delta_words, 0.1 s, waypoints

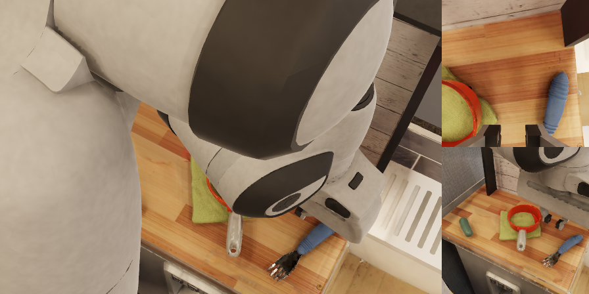R 93 815 324, -7 100 -4, 80 3 -61, 20. Camera 875, 0 90 44, 100 0 0

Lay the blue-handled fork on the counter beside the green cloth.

R right 24 down 7 near 43 cw 12 tipright 6 open 13
